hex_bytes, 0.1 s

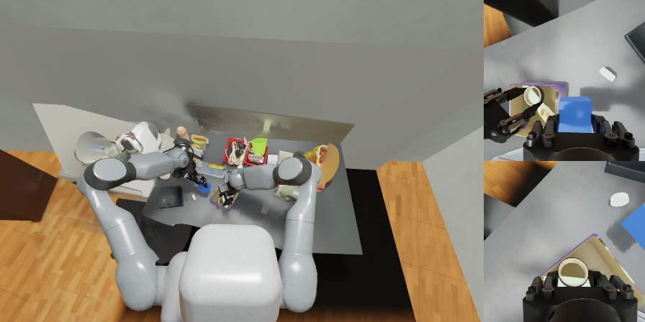R -89 1257 358, -30 95 -9, -43 -5 90, 47. L -194 1181 425, 29 95 -15, -84 32 44, 49. Camera 1295, 2 90 44, 100 -2 0

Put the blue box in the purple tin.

8017FB80480080580A55C8057FB80D80E7FE7F6EB8
